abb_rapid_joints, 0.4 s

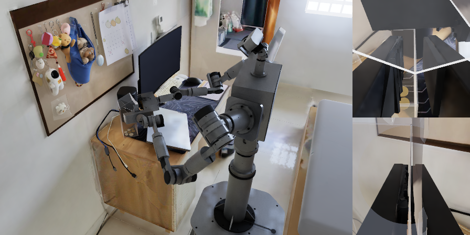R joints 140 -89 -110 -59 34 10 -4, 610 19 206, 77 64 -6, 64 -77 0, 3. L joints 50 99 -71 -86 -19 47 -1, 555 42 195, 60 -70 -39, -76 -65 0, 16. Camera -168 1226 1098, 31 -77 -56, -93 -37 0
T_ROB_R: MoveAbsJ [139.9,-88.9,-109.9,-58.9,34.0,9.7,-4.0], vmax, fine, tool0;
T_ROB_R: g_MoveTo 2.8;
T_ROB_L: MoveAbsJ [50.3,99.2,-71.1,-85.7,-18.8,46.6,-0.8], vmax, fine, tool0;
T_ROB_L: g_MoveTo 15.9;

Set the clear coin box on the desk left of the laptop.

T_ROB_R: MoveAbsJ [139.8,-89.0,-109.6,-58.9,33.7,9.6,-3.9], vmax, fine, tool0;
T_ROB_R: g_MoveTo 0.0;
T_ROB_L: MoveAbsJ [51.5,98.6,-71.2,-88.3,-18.8,47.9,-1.0], vmax, fine, tool0;
T_ROB_L: g_MoveTo 16.5;
